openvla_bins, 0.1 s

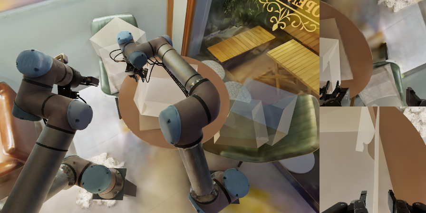R -124 -167 1043, 14 52 84, -98 -7 21, 36. L -331 -101 755, 4 5 100, -100 -3 4, 88. Camera 1015, -2 -50 -87

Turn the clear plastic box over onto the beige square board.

128 128 129 128 128 128 0 128 128 128 128 128 128 255
